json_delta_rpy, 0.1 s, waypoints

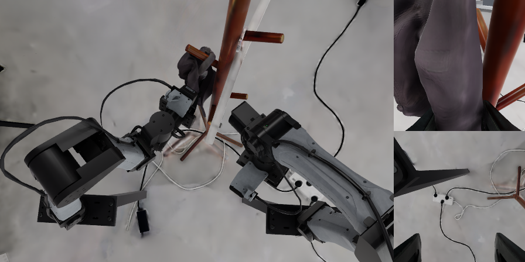R 120 -172 1074, -30 -9 -95, 53 81 -24, 63. L 335 12 1052, 83 -49 -28, -51 -86 -1, 35. Camera 87 -11 1833, 17 1 -98, 5 -100 0

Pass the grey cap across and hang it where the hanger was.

{"right": {"position": {"x": 0.3, "y": 0.2, "z": 0.7}, "rotation": {"roll": 0.3, "pitch": 0.0, "yaw": 0.0}}, "left": {"position": {"x": -0.2, "y": 1.9, "z": -2.5}, "rotation": {"roll": 0.2, "pitch": 0.3, "yaw": 0.4}, "grip": 0.65}}
